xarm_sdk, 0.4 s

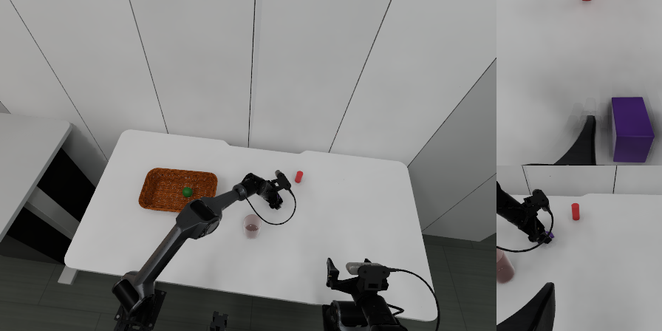R 111 -288 285, 85 10 -52, 7 -99 -7, 100. L 439 -109 23, 24 -41 -88, -86 -51 1, 61. Camera -122 -8 1079, 56 2 -83, 6 -100 2
right.set_servo_cartesian([110.8, -287.6, 285.4, -171.9, -58.5, -3.0])
right.set_gripper_position(850)
left.set_servo_cartesian([439.0, -109.4, 22.8, 179.5, -28.5, -58.8])
left.set_gripper_position(520)

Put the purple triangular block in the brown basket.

right.set_servo_cartesian([110.9, -287.7, 285.5, -171.9, -58.5, -3.0])
left.set_servo_cartesian([439.1, -109.4, 23.1, 179.5, -28.5, -58.8])
left.set_gripper_position(163)
